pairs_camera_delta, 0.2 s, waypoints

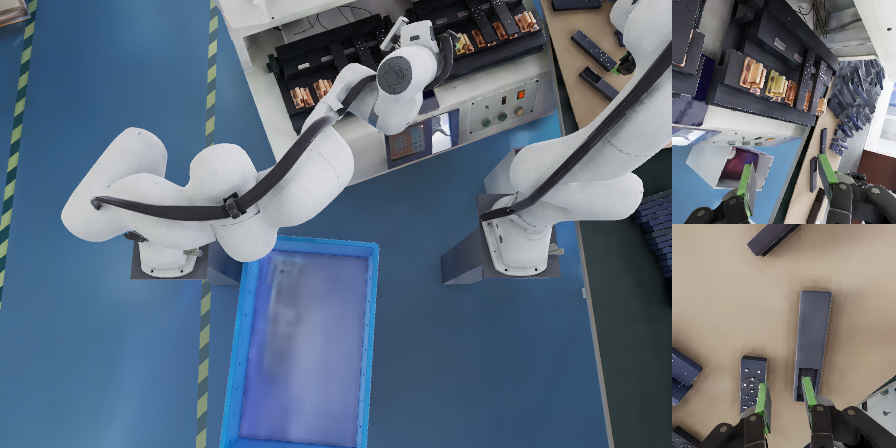R 794 -441 1303, 2 13 99, -57 82 -9, 33. L 271 -410 1152, 47 -38 79, 43 -68 -59, 61. Camera 1258, -1 -23 -97

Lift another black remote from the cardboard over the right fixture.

R: position x=+32 y=+27 z=-4 rotation rx=-1.6 ry=+2.2 rz=+15.4 grip=+1 | L: position x=+0 y=+0 z=+0 grip=+1
